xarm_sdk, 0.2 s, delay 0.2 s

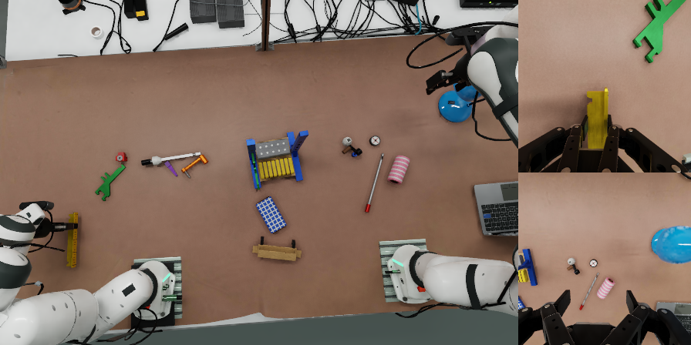R 566 -510 388, -7 0 -100, 4 -100 0, 88. L 232 842 38, -3 -23 -97, -3 -97 24, 33. Camera 237 72 1203, 14 -1 -99, -7 -100 0
right.set_servo_cartesian([566.2, -509.6, 387.9, -179.7, 3.8, 2.6])
right.set_gripper_position(850)
left.set_servo_cartesian([232.2, 841.8, 38.0, 166.4, 1.2, -2.1])
left.set_gripper_position(315)

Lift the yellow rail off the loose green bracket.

left.set_servo_cartesian([231.1, 840.1, 25.5, 166.2, 1.1, -2.0])
left.set_gripper_position(2)
